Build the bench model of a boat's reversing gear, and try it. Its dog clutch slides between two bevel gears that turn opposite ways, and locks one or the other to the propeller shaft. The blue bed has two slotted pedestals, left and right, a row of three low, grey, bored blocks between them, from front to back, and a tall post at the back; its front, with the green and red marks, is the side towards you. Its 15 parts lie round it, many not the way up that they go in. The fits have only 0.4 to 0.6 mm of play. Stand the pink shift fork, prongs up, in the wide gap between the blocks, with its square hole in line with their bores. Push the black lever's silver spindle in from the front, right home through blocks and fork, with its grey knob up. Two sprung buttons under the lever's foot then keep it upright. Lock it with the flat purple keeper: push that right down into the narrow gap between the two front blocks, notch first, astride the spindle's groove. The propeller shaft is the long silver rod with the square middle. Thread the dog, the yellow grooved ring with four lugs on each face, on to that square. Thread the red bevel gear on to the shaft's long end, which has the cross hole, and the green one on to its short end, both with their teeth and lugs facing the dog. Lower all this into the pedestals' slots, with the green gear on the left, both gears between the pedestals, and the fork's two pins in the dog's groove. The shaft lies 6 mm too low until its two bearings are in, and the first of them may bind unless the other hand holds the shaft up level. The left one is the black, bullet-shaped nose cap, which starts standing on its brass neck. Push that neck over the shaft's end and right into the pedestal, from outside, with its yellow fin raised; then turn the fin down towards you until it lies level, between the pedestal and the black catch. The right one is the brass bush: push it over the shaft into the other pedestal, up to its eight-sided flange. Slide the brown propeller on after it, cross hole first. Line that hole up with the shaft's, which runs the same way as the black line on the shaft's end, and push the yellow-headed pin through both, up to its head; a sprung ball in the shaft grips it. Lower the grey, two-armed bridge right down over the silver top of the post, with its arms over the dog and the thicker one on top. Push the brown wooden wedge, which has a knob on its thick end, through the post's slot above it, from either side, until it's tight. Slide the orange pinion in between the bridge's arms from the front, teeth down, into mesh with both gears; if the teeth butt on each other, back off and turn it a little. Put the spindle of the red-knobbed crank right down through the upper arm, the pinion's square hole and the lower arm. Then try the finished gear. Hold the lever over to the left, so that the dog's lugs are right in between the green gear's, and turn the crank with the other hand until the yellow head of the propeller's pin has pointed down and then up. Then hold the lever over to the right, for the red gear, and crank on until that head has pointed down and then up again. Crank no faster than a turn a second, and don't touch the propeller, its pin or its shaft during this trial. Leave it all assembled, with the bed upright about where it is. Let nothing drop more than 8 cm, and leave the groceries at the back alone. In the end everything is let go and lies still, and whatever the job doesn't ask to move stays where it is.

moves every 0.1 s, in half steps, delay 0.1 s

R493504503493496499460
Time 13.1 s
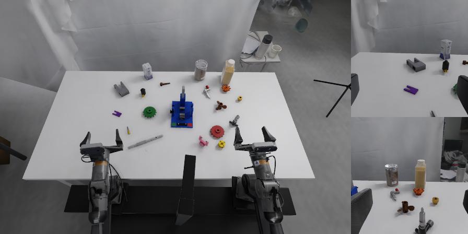C559 R582674345495499600600500505105 L428679341487507599599506513104

R485510507488492497460
R475518512473486495460
R465524516465482490460
R461528516459478488464
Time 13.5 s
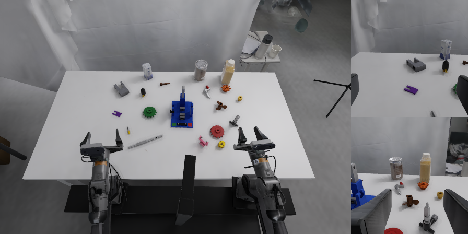C559 R579676346490508599599500510051 L428679341487507599599506513104

R458532515458476486481
R457534511459476484494
R457536511459476484500
R458536509460476481500
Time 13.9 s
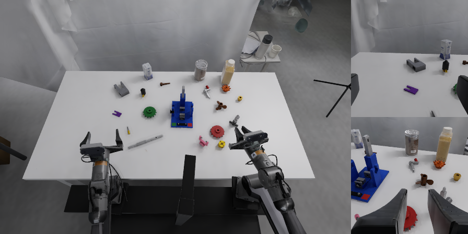C559 R572682348478532592597497524023 L428679341487507599599506513104

R457538507460476481500
R457538502461474483500
R456540500461474483500
R454542497461474483500
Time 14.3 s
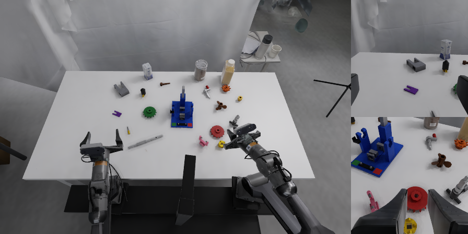C559 R565688348471554579592494538023 L428679341487507599599506513104

R454542495460474481500
R454542490462474480500
R457544489462474480500
R461546487464474479500
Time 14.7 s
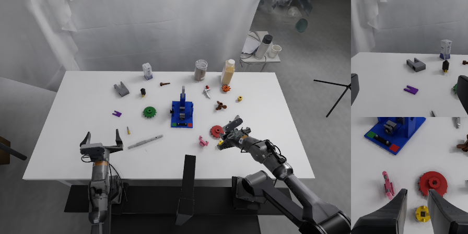C559 R557696347467575558584495554023 L428679341487507599599506513104

R465542485466476478500
R473530488475482485500
R479524488479484488500
R482524490482486489500
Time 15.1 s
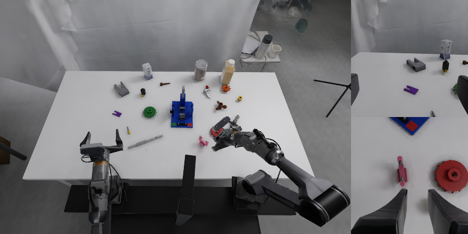C559 R552701345469585542577497564023 L428679341487507599599506513104

R482522489482486489500
R484518490484490490500
R487516491487492491500
R490514492488492492500
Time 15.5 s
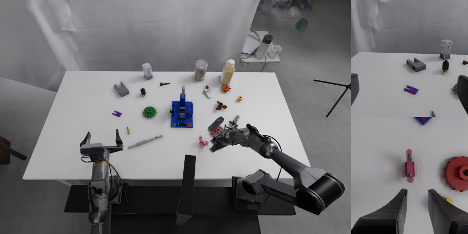C559 R550704344471590533572498569023 L428679341487507599599506513104

R490514493488492492500
R490514493488492492500
R492512493490492493500
R495508494494496496500
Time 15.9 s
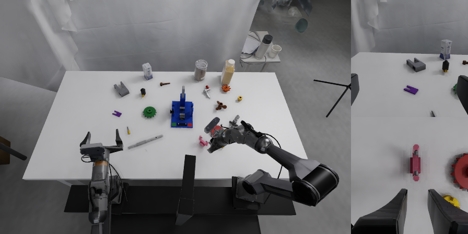C559 R548707342474593526569500572023 L428679341487507599599506513104

R497504497
hold
hold
hold
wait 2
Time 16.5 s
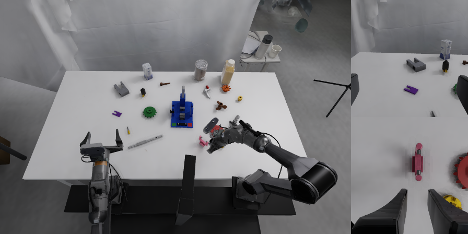C559 R548707342474593524569500573023 L428679341487507599599506513104

hold
hold
hold
R495516504
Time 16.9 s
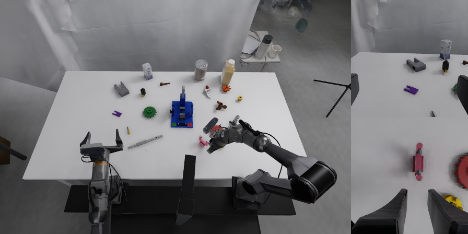C559 R548707342475594524569500573023 L428679341487507599599506513104

R492530510
R488542517501502502500
R490546516
R491542513
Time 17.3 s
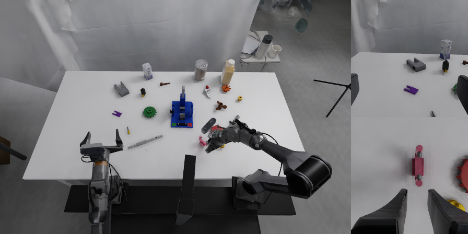C559 R547713344475594523569501572023 L428679341487507599599506513104

R493528510503502501500
R494524507
R495522504
R497524503
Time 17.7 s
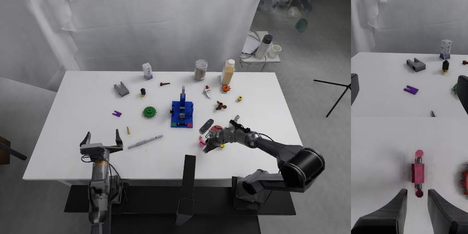C559 R545716346475594524569500572023 L428679341487507599599506513104

R499522503
R501516502
R498516501
R498516501
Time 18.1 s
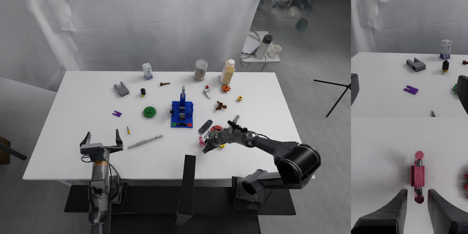C559 R545719346475594524570500572023 L428679341487507599599506513104

R500512500
R500504500
hold
hold
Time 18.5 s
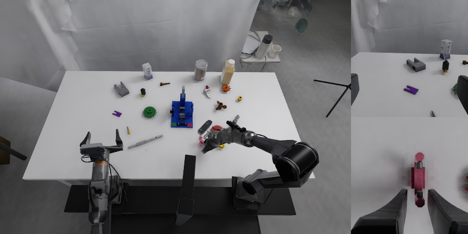C559 R544720347475594524570500572023 L428679341487507599599506513104

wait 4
R502502499500498500477
R502502499500498500477
R500500500500498500490
R500500500500500500491
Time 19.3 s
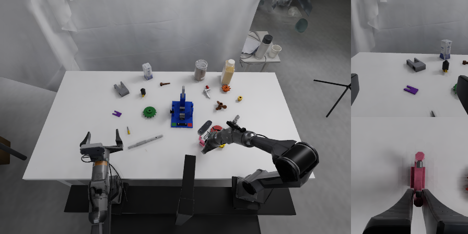C559 R544721346474594524569500572010 L428679341487507599599506513104

R500500500499500498491
R501482502500502500491
R500464504
R492448517499506498491
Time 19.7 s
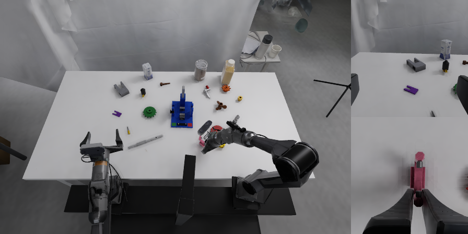C559 R544720346475594523570501572010 L428679341487507599599506513104

R483436530499510498491
R470442549497520499491
R460454560496526500491
R460468562495526498491
